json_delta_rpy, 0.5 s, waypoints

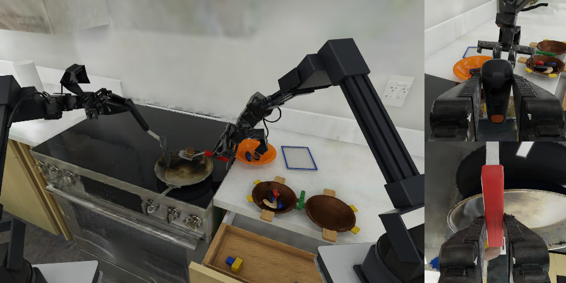R 527 -46 77, 18 50 -85, -97 22 -8, 16. L 550 220 263, -6 -100 -3, -100 6 0, 28. Camera -186 16 596, 84 -6 -54, -8 -100 0

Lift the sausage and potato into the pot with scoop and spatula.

{"right": {"position": {"x": -51.9, "y": -104.2, "z": 31.4}, "rotation": {"roll": -4.0, "pitch": 1.6, "yaw": 2.8}, "grip": 0.00}, "left": {"position": {"x": 1.0, "y": 2.9, "z": 74.1}, "rotation": {"roll": 18.8, "pitch": -5.5, "yaw": 2.0}, "grip": 0.00}}
